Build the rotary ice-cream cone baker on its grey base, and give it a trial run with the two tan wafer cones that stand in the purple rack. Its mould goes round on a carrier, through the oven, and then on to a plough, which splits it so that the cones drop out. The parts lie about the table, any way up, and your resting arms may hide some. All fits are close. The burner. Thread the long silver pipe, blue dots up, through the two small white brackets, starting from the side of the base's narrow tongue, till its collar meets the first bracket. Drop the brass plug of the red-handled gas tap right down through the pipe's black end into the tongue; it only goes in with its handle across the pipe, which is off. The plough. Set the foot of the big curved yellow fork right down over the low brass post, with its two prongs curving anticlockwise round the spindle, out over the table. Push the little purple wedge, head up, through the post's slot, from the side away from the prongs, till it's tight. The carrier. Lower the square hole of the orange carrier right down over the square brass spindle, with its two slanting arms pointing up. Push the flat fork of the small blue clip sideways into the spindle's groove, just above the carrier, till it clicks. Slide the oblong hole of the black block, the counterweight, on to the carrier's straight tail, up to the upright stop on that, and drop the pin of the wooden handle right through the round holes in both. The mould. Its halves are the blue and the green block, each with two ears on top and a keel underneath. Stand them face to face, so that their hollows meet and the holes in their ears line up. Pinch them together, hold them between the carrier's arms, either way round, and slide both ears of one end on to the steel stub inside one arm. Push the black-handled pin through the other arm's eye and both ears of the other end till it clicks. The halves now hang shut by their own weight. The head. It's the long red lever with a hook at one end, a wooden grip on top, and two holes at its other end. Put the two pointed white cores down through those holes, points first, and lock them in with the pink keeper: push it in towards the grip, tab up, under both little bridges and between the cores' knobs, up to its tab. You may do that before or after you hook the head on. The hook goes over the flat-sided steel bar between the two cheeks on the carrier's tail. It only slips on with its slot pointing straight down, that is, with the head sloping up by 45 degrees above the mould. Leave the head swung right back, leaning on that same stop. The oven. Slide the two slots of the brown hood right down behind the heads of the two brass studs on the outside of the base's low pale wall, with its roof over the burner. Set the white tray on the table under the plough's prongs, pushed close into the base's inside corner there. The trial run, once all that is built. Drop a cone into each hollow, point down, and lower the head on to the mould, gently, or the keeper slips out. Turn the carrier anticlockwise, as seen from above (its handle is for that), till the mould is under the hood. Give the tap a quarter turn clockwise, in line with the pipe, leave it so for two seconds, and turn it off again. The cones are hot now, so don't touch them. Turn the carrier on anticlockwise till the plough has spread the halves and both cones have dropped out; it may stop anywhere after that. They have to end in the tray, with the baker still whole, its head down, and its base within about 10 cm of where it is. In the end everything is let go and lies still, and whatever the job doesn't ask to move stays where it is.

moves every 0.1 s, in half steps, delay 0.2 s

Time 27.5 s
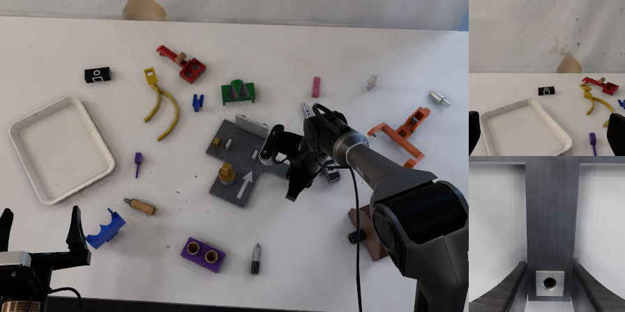C564 R529716342492600504542500591032 L419662305493511599600507507100

R500498502500486498490
R500498502500486498490
R502498502500486498490
R502498502500486498490
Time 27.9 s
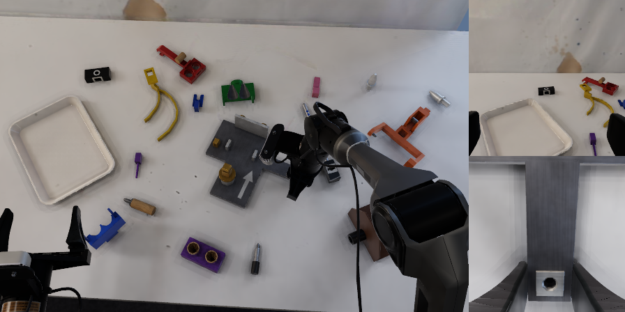C564 R529716342492600504541500591032 L419662305493511599600507507100

R502498502500488498490
R502498502500488498490
R502498502500488498490
R502498502500488498490
R502498502500488498490
R502498502500488500490
R502498502500490500490
R502498500500492500490
R502498500500494500490
hold
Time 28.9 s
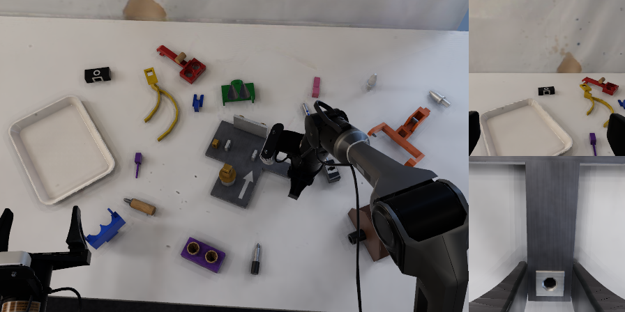C564 R529716343491600504538500592032 L419662305493511599600507507100

R502498498500492498490
R500498498500488498490
R502498496500486500490
R502498496500484500490
R502500496500486498490
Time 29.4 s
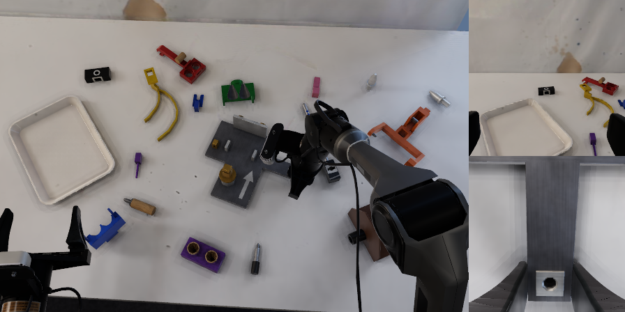C564 R529716343491600504537500593032 L419662305493511599600507507100

R500498496500488498490
R500498494500490498490
R500498494500490498490
R500500494500490498490
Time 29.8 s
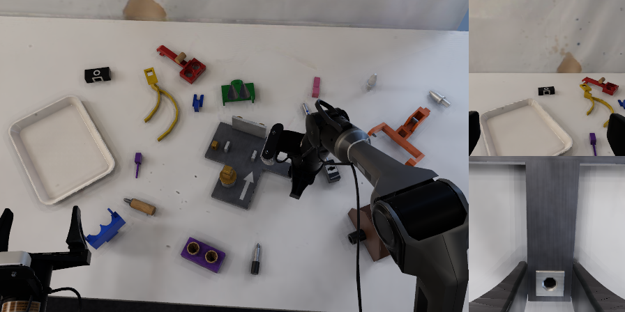C564 R529716343491599504535500594032 L419662305493511599600507507100

R500500494500490498490
R500498494500490498490
R500498494500490498490
R500500494500490498490
R500500494500490498490
R500498494500490498490
R500498494500490498490
R500500494500490498490
R500500494500490498516
R500498494500490498516
R500498494500492498513
R500498496
R500498496496510502500
R500498496496512502500
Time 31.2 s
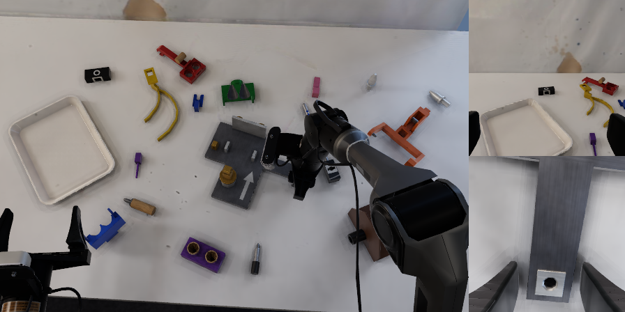C564 R529716343492600504526498597046 L419662305493511599600507507100

R500498496496512502500
R500476494498514502500
R502454494498514502500
R508436496496524502500
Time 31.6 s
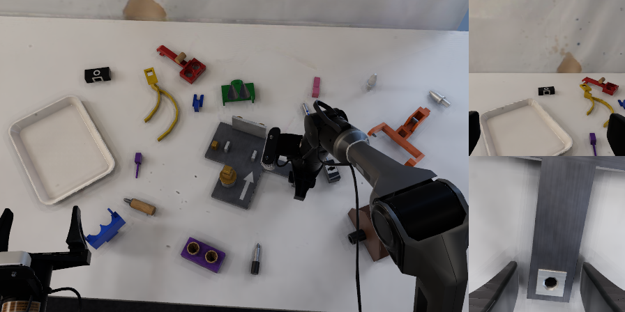C564 R529716343492600503525499597046 L419662305493511599600507507100

R514424501498536502500
R522436505498548500500
R528454509496558500500
R530466508496562500496
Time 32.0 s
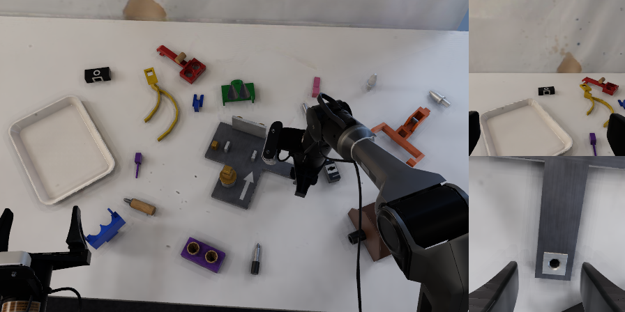C564 R531708342493600502532500595046 L419662305493511599600507507100

R532470508496562500500
R530470506498562500500
R530468508498562500500
R530468508498564500500
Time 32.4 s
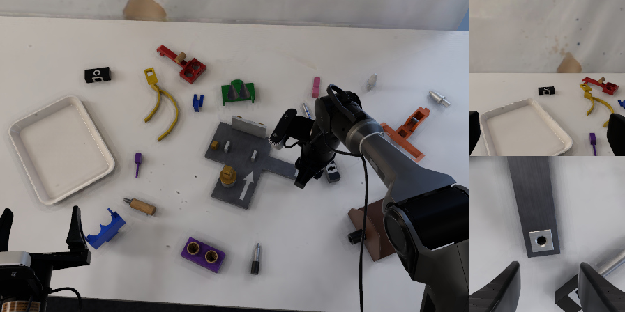C564 R535706343496600501555502583043 L419662305493511599600507507100

R530468506498564500500
R532468506498562500500
R532468506500562500500
R532468506500562500500
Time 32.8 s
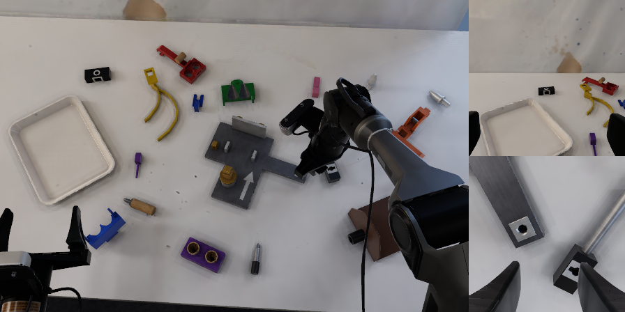C564 R540703344498600500576502565043 L419662305493511599600507507100

R530468504500562500500
R528476505500558500500
R526482503502554500500
R518494503502542500500
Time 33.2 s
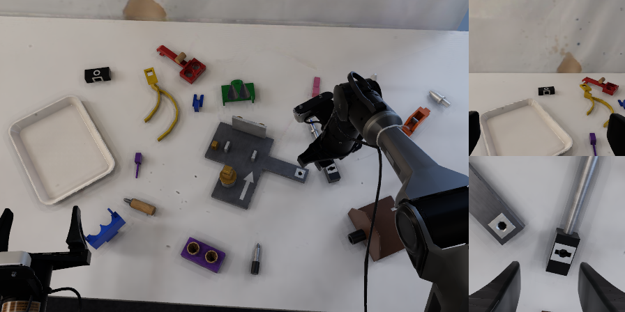C564 R544701345499600499590501544043 L419662305493511599600507507100

R512502501502530500500
R506508500502520500500
R506512500502516502500
R504512500502516502500
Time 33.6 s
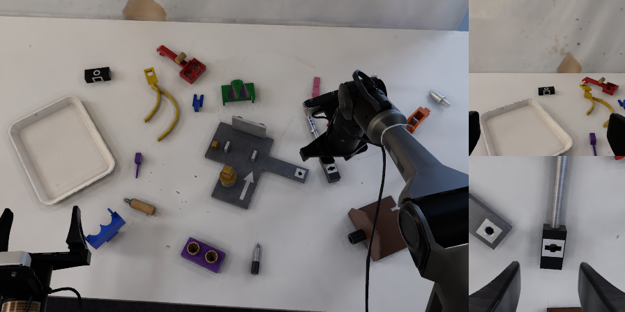C564 R546701345501600499594500534043 L419662305493511599600507507100

R504514500500516502500
R504516500500516502500
R504516500500516502500
R502510500500516502500
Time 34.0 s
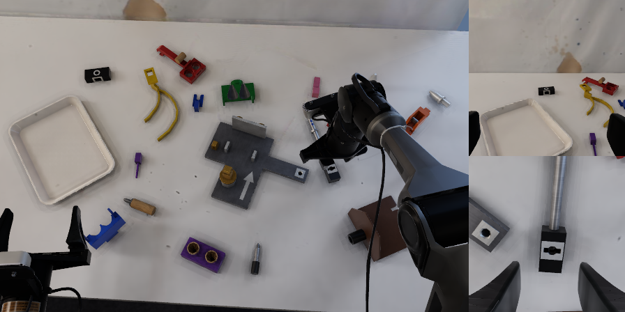C564 R546703345501600499594500534043 L419662305493511599600507507100

R502506500500516502500
R504502500500516502500
R502502500500516502500
R502502500500516502500
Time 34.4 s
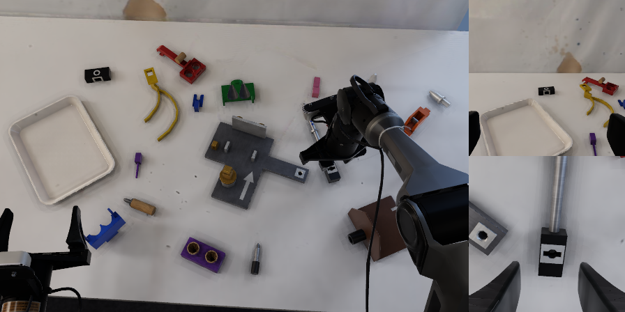C564 R546705345501600499594500534043 L419662305493511599600507507100

R502500500500516502500
R502500500502516502500
R502500500502516502500
R502500500502516502500
R502498500500516502500
R502498500500516502500
R502498500500516502500
R504498500500516502500
R504516500500516502500
R504534502500514502500
R504548502500514502500
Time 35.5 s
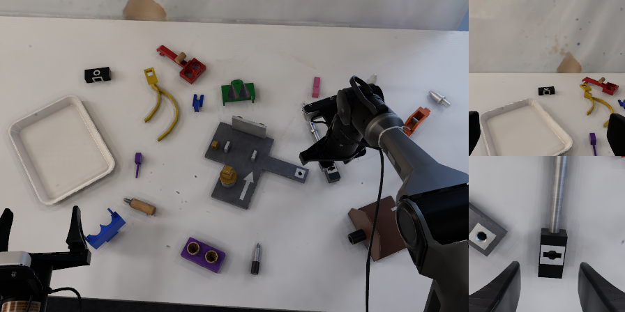C564 R546705345501600499594500534043 L419662305493511599600507507100

R504552502502516502500
R504542502502516502500
R502532502502516502500
R502522500500516502500
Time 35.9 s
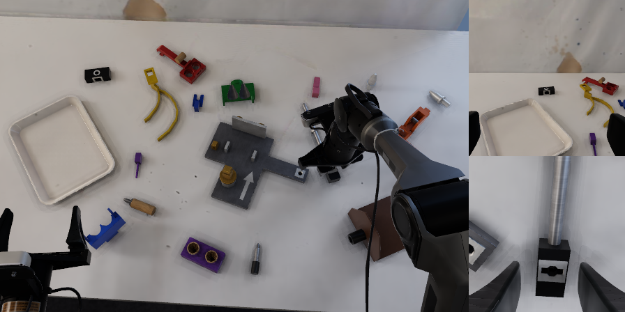C564 R546713345501600499594500533043 L419662305493511599600507507100

R502516500500516502500
R502510500500514502460
R502504498500514502460
R502502498500516502473
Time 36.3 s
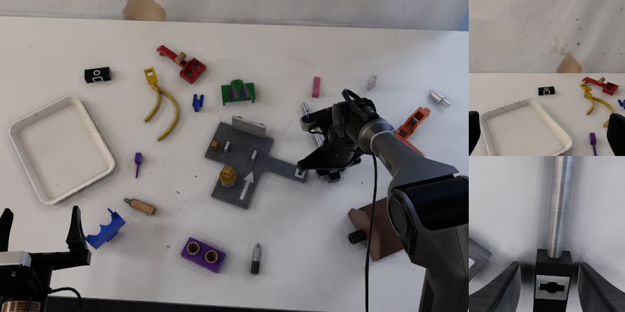C564 R546716345501600499594500533028 L419662305493511599600507507100

R502502498500516502477
R502500498500516502477
R502500498500516502477
R504478498500516502490
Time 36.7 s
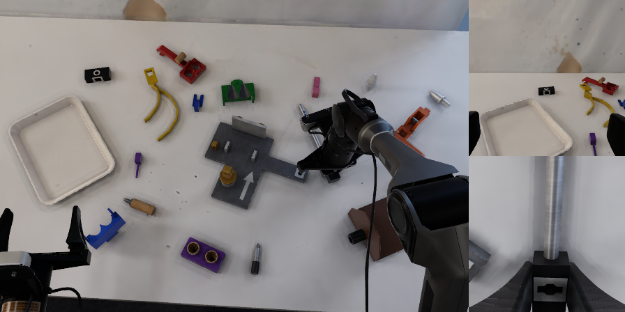C564 R546716345501600499594500533024 L419662305493511599600507507100

R504454498500516502490
R504446498502516502490
R502440502504516502490
R502454506504516502490
R502468506504514502490
R502478504502516502490
